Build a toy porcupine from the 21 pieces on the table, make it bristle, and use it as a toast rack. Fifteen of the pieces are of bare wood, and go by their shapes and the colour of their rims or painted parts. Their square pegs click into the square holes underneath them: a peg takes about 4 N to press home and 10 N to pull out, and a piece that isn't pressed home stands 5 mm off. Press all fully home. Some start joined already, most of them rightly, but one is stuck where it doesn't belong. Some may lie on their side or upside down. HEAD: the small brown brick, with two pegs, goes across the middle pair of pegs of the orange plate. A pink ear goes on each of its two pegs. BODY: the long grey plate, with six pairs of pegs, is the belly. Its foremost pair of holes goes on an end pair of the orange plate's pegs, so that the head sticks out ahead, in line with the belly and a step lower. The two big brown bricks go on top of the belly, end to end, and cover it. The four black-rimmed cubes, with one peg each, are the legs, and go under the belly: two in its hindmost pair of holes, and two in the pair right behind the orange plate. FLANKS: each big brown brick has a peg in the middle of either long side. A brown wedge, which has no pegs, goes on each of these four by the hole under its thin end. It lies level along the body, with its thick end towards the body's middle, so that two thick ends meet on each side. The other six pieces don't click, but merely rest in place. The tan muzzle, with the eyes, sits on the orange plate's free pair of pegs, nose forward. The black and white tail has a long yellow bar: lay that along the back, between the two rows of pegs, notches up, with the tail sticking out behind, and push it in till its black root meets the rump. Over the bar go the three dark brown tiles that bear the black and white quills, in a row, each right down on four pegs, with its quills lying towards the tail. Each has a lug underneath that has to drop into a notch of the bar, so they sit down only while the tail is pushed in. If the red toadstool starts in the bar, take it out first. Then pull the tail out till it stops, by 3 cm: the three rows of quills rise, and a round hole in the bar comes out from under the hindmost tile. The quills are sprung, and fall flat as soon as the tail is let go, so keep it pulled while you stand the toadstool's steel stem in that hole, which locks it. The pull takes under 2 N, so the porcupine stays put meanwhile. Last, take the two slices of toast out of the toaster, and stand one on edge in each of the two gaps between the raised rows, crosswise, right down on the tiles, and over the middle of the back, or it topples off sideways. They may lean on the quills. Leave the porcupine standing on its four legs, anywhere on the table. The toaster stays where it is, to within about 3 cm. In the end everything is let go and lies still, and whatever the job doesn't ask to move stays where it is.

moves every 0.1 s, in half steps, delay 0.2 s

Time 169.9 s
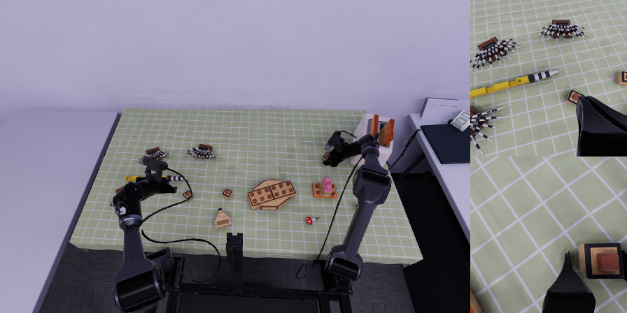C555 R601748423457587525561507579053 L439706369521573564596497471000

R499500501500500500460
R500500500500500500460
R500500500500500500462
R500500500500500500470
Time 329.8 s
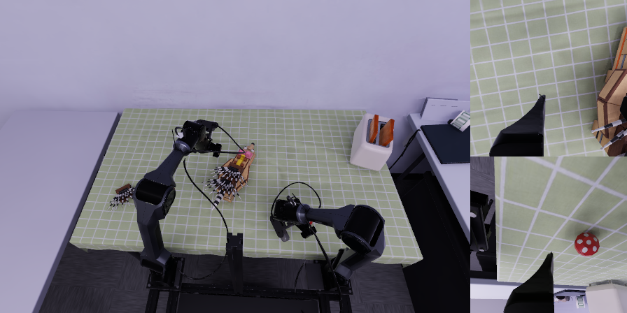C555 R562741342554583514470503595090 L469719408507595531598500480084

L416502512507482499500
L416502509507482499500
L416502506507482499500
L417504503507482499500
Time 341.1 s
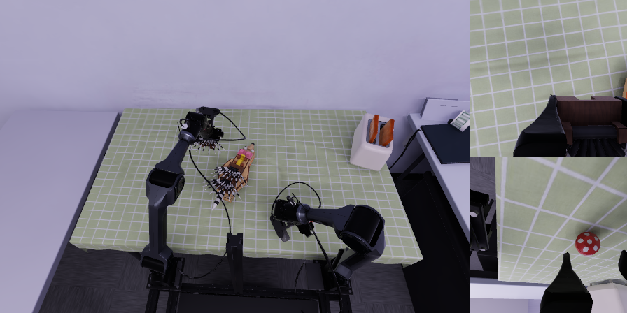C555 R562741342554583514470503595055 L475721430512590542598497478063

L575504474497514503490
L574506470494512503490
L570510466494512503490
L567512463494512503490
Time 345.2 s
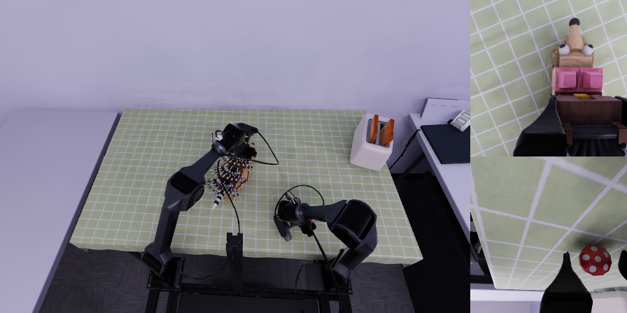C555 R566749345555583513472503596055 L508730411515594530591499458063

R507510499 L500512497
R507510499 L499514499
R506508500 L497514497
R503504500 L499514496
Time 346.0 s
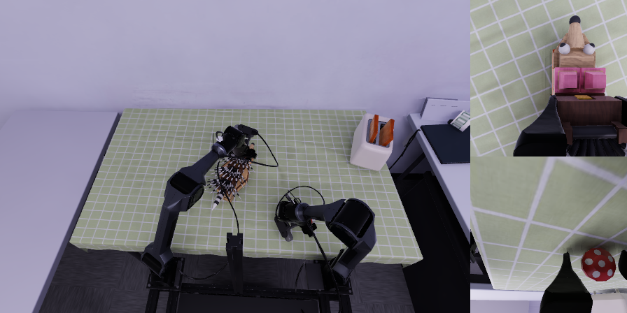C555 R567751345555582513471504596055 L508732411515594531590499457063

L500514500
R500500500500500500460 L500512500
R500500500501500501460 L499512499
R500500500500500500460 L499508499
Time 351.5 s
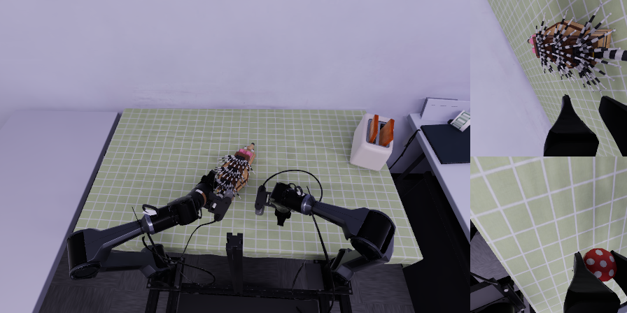C555 R539727350519597518530477592031 L475701358521568570455570445034

R440458510519538529490 L492524483522538529500
R439458509519536529490 L495524483521536530500
R438458510519536529490 L495526483521536530500
R439458515519536529490 L496526484521536530500
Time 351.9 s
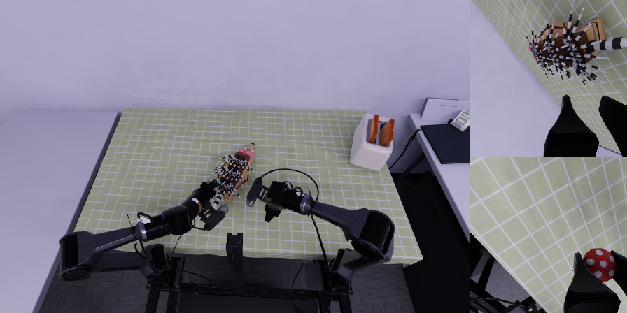C555 R528720351506597525555476580031 L472704356525563573432566467034

R438458519519536529490 L496528484521536530500
R438462519519536529490 L499530484519536531500
R438462519521536530490 L499530484519534531500
R438462519522536529490 L499532484521534533500
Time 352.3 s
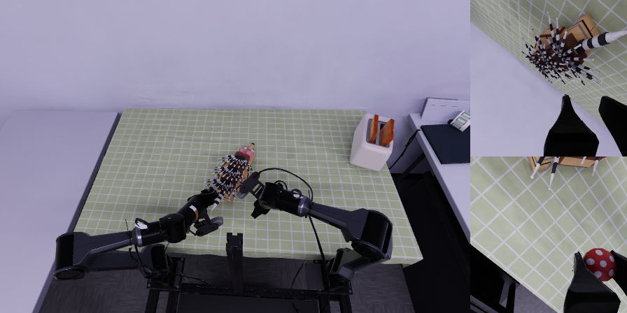C555 R520714353498595532571479567031 L471707355529560575419557485034

R438462519522536529490 L500532486521534533500
R438462519522536529490 L499534487521534533500
R439462520519536529490 L502534487519534534500
R440462519521536530490 L502538487518534536500
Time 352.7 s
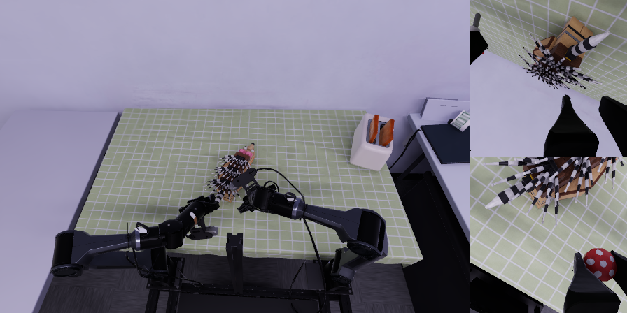C555 R511708354490590543586486550031 L470712354532558575410542506034

R442462518521536530490 L503540489518534536500
R445462518522536529490 L502542490516532537500
R447462518521536527490 L503542492515530538500
R469474514515526516490 L502532493511520528500
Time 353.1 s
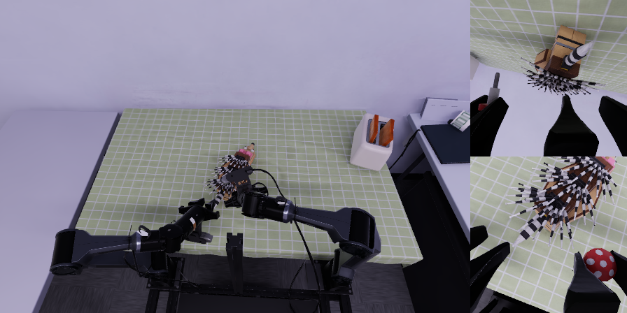C555 R501702356484583553595498531031 L470716353535556575406524525034

R489484511510516507490 L501538496508518531500
R501492510507508499490 L501542499507516533500
R506494509506506497490 L500538500505514531500
R504494507506504497490 L500534503502510525500
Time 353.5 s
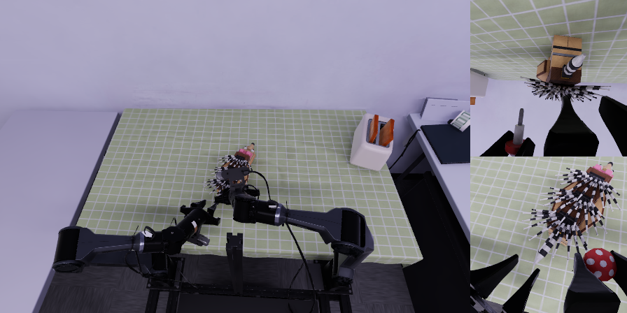C555 R495699357482578560598507520031 L471720353534557574407508536034

R504494507506504497490 L498532507500506523500
R503496506 L497530508501502521500
R501496504 L498526507500502520500
L500522508500500517500
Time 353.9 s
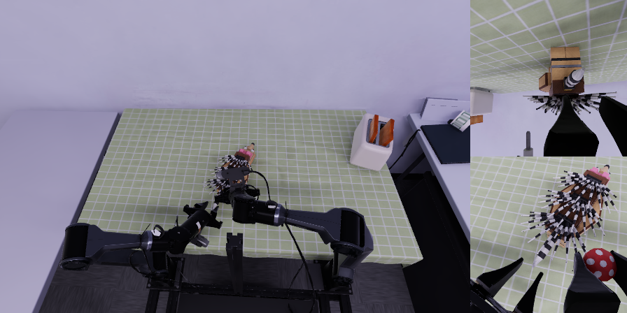C555 R496699358484577562598506518031 L472724353531561573409496542034

L498518510501500516500
L500516508501500513500
L500510506500500508500
L499504504
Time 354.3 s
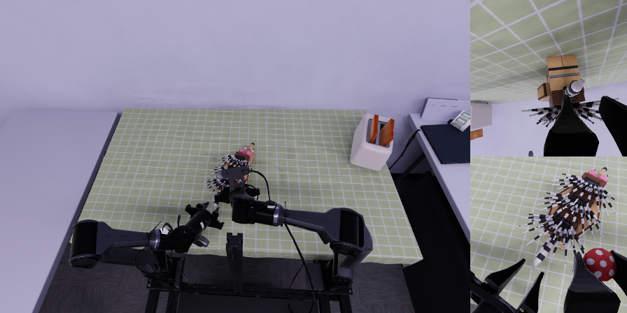C555 R496698358484576563598505518031 L472727354526564572410488542034

L499502504
L499504501
L499504501
hold
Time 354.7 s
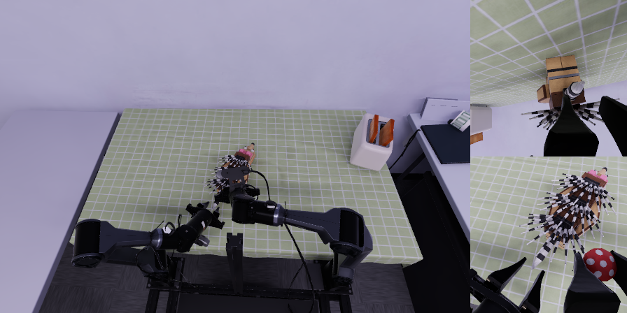C555 R496698358484576563598505518031 L472728355524564573410486542034

hold
hold
hold
L501508504501500501500
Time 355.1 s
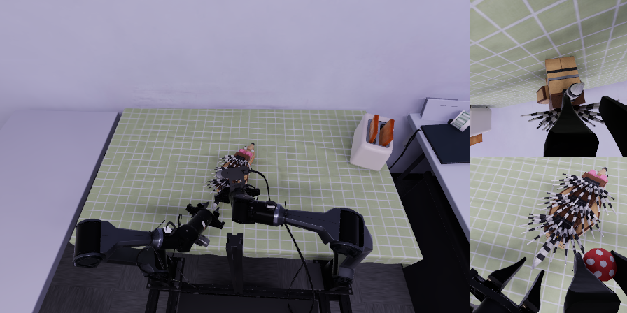C555 R496698358484576563598505518031 L472728355524565572410486542034

L504516510500498503500
L507520516
L507520518
L508516517
L507510513
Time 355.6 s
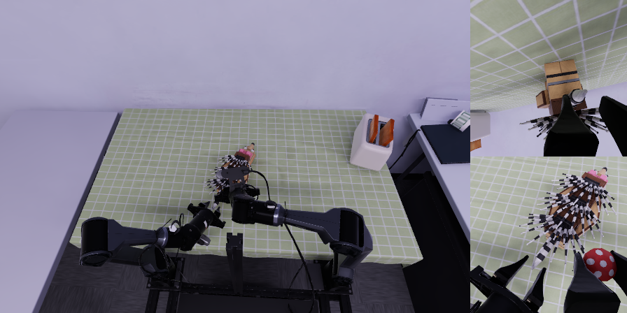C555 R496698358484576563598505518031 L472731356521566572411483541034

L504508513
L503508511
L503508511
L504508510
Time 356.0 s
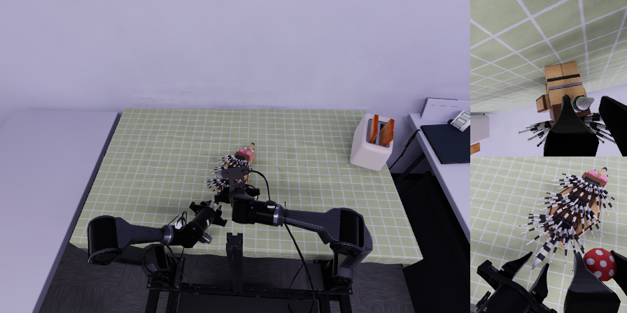C555 R496698358484576563598505518031 L473733359521566572411483542034

L504508510
L503504506
hold
hold
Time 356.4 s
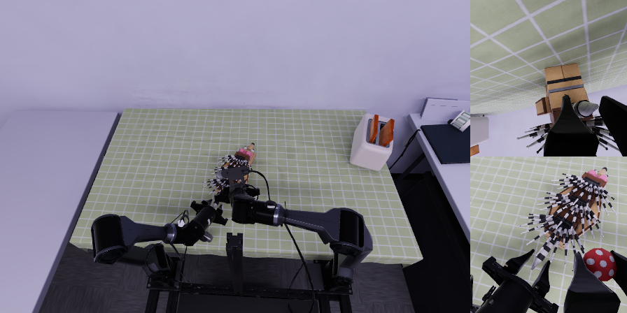C555 R496698358484576563598505518031 L474734360521566572411483542034

hold
hold
hold
L499500501501500499465
L499500501501500499466
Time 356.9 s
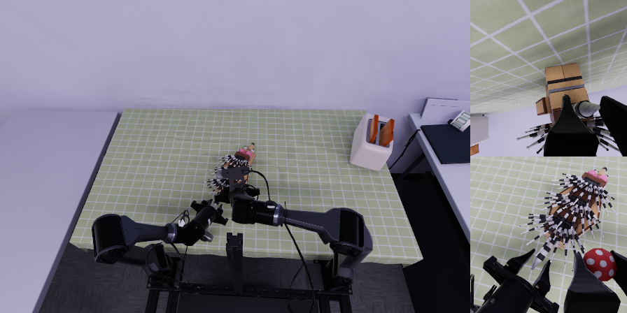C555 R496698358484576563598505518031 L474735361522566572411484542034

L497500500501500501480
L497502500501500501483
L497502500501500501483
L496502499501500501483
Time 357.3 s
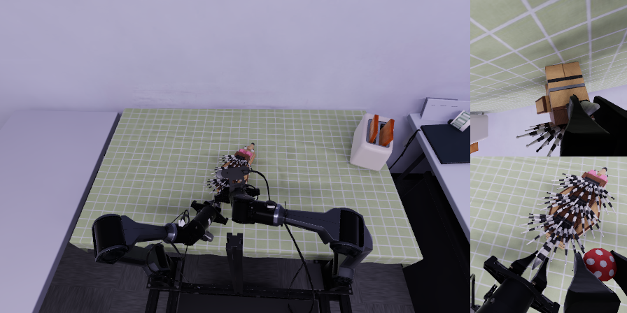C555 R496698358484576563598505518031 L474734361522565572410485541018

hold
hold
hold
hold
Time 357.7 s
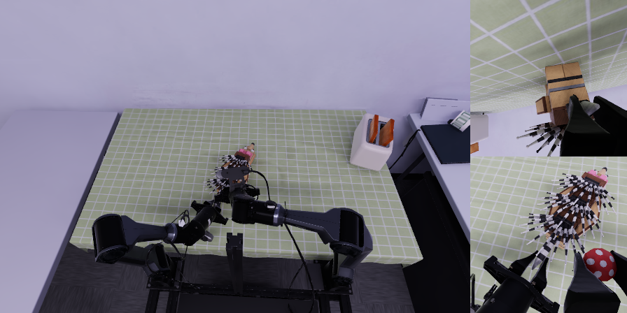C555 R496698358484576563598505518031 L474734361522565573410484541018

L499500499
L500498494
L499500493
L497500491
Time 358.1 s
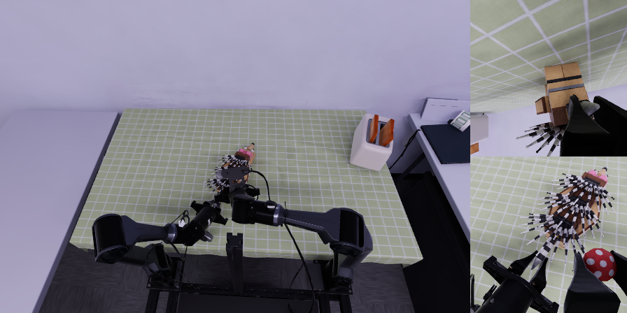C555 R496698358484576563598505518031 L474734361522565573411483541018

L497500491
L496500490
L495500489
L495500486
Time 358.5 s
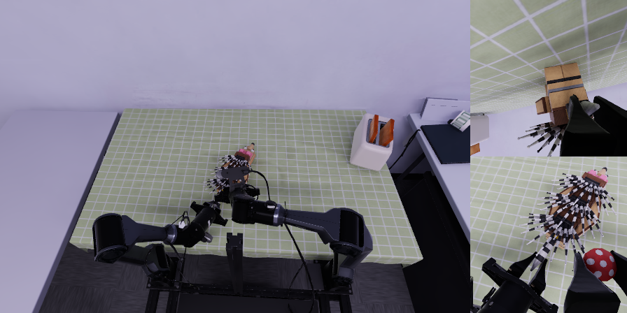C555 R496698358484576563598505518031 L473734360521564573411482541018

L493500484
L492500483
L490500481
L490502481
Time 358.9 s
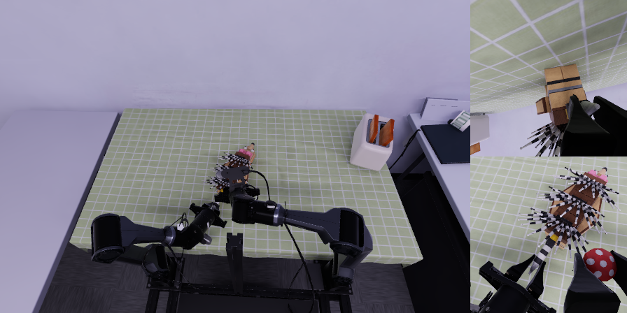C555 R496698358484576563598505518031 L473734358521564573411483541018

L493500487
L495500489
L493500487
L493502487
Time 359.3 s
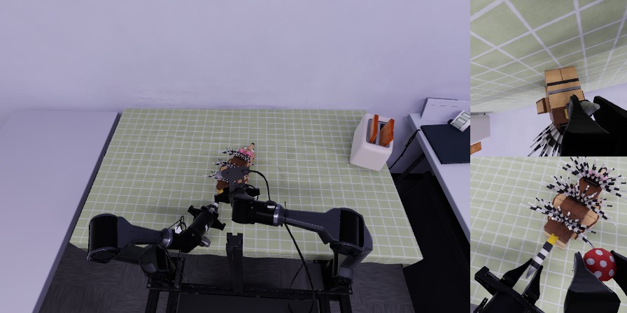C555 R496698358484576563598505518031 L472734356521564573411483541018

L493502490
L496500493
L497500494
L499500496
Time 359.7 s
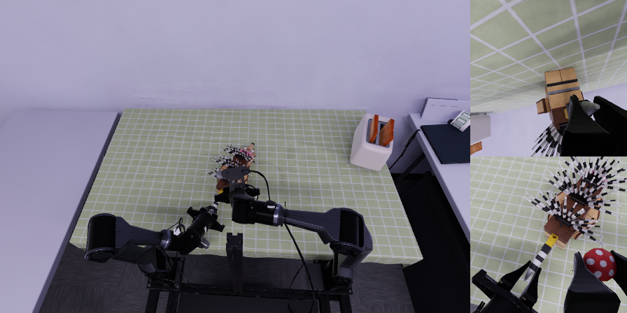C555 R496698358484576563598505518031 L471734355521564574411483541018

hold
hold
hold
hold
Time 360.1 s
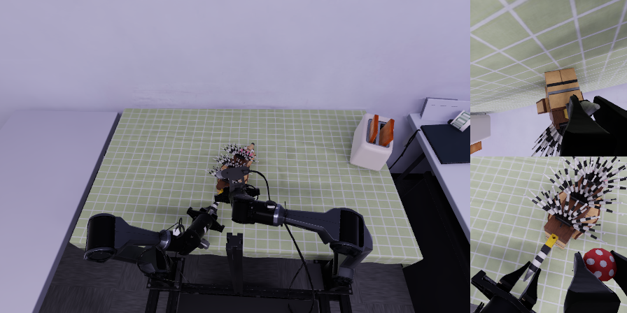C555 R496698358484576563598505518031 L471734354522564573410483541018

hold
hold
hold
R486508511 L499502499
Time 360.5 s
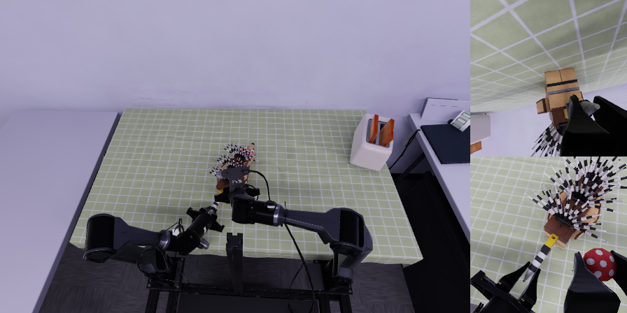C555 R496698358484576563598505518031 L471734354522565573410483541018

R473516521
R460528533
R454534542501498501490
R464524532
R466522531
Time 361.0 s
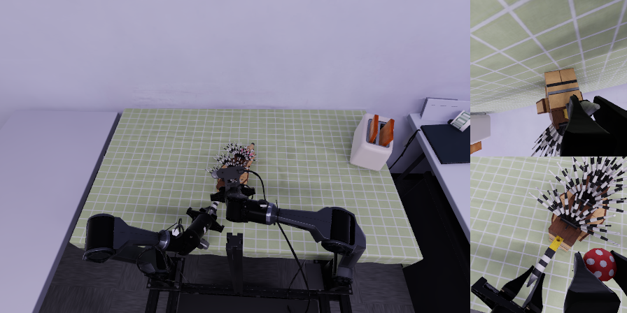C555 R492702360486577562598504517031 L471734354522565573410483541018

R468522531
R468522534
R478516524
R484514521
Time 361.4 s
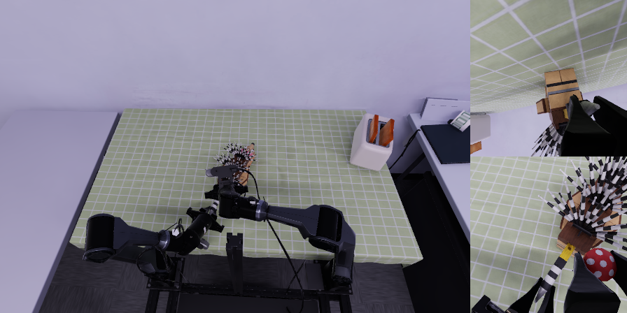C555 R486707365485577562598505517031 L471734354522565573410483541018

R488512520
R488512520
R488512520
R488510517
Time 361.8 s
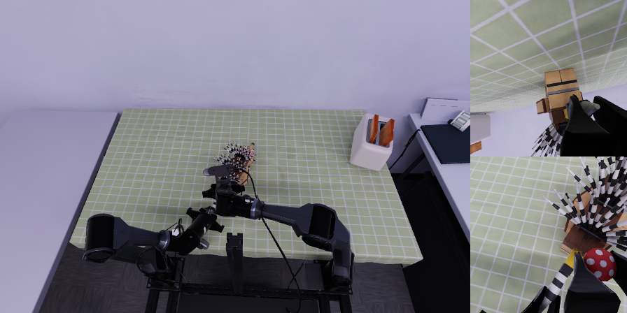C555 R484710367485577562598504518031 L471734354522565573410483541018

R490510518
R490508518
R490506515
R494502511
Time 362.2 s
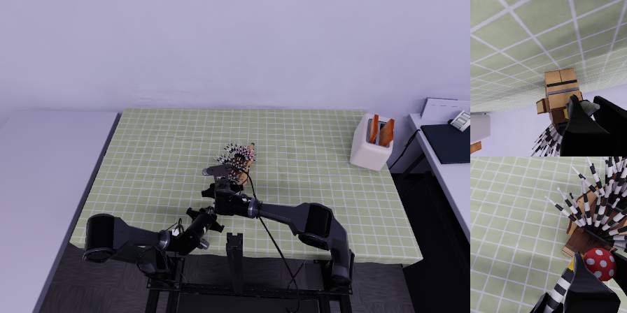C555 R483713369485577562598504518031 L471734354522565573410483541018

R494498508
R496498507
R497498508
R498496507
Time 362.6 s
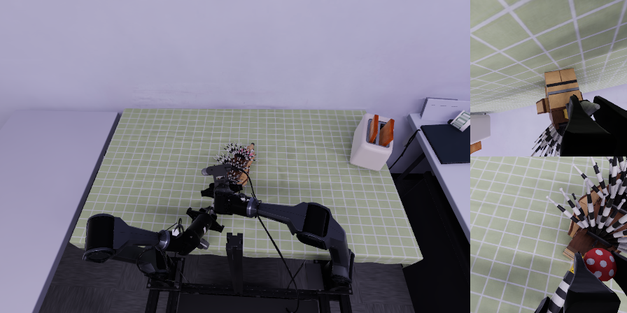C555 R482713370485577562598504518031 L471734354522565573410483541018

R500498506
hold
hold
hold
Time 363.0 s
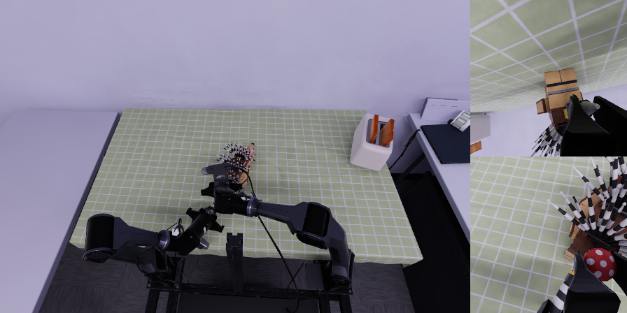C555 R482713371484576563598505519031 L471734354522565573410483541018

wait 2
R501504501
R500506503
R501510504
R503512506
R503514506
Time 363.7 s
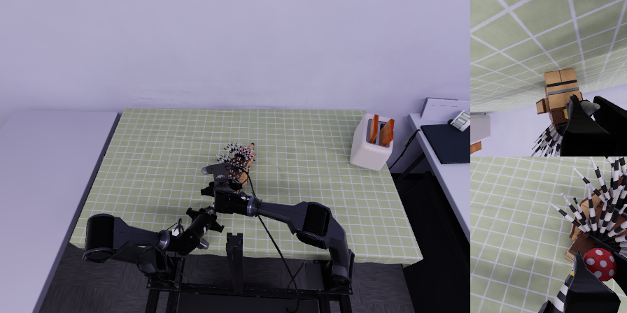C555 R482713371484576563598506519031 L470734354522565573410483541018

R503512506
R501512504
R501512501
R501512501
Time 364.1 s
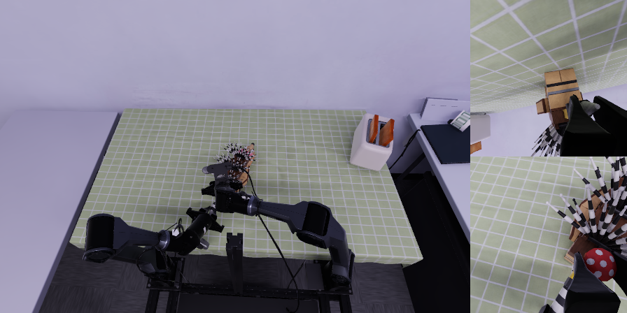C555 R482714372483576563598506519031 L470734354522565573410483541018

R500514500
R501514499
R501514499
R501516499
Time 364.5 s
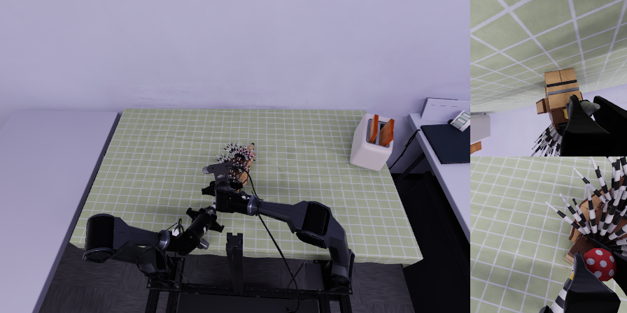C555 R482715373483576563598506519031 L470734354522565573410483541018

R501514499
R501516499
R500520497
R499522499
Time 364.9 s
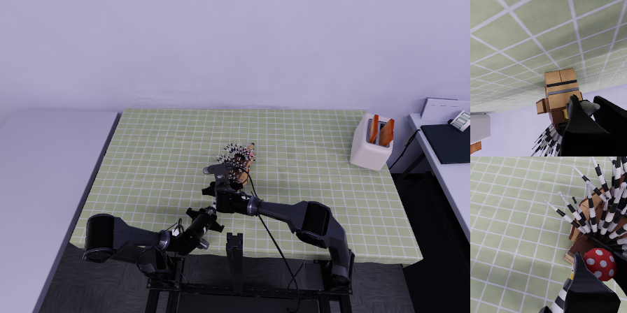C555 R482715373483576563598506519031 L470734354522565573410483541018

R499524499
R500526500
R500526500
R499526499
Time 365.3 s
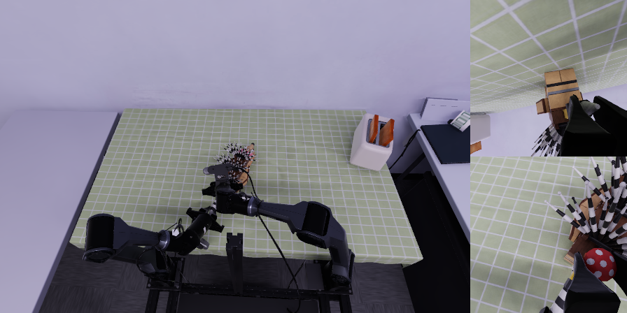C555 R482715373483575564598506519031 L470734354522565573410483541018

R499526499
R500526500
R500526500
R499526499
R499526499
R500526500
R500526500
R500524497
R501524496
R502522493
R503520492
R504520490
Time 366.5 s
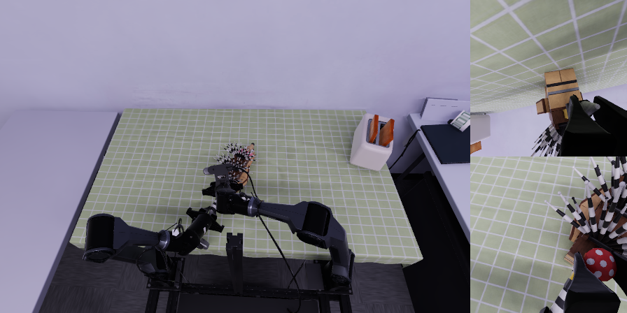C555 R482715372483575564598506519031 L470734354522565573410483541018

R506520489
R506516489
R506512492
R507510490
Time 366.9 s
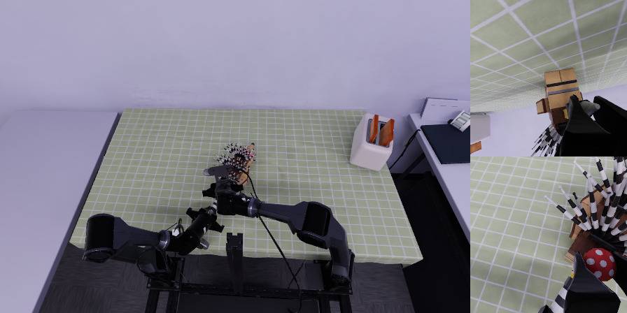C555 R483717372483575563598507519031 L470734354522565573410483541018

R507510490
R506510494
R504510499
R503512500
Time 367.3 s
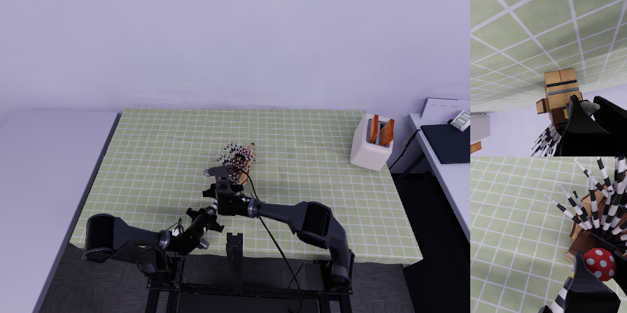C555 R483717372482575563598507519031 L470734354522565573410483541018

R500512500
R500512500
R500510500
R500508500
R501506501
R501504501
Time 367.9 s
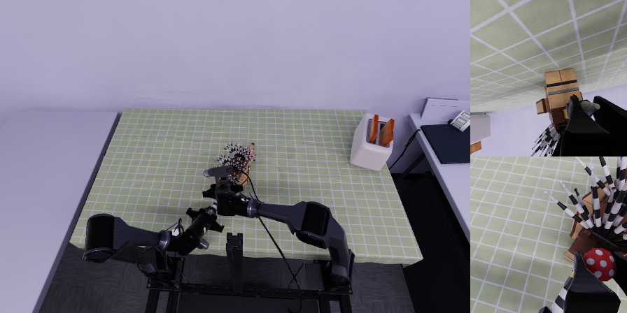C555 R482718372483576563598506519031 L470734354522565573410483541018

hold
hold
hold
hold
R500502497500500500514
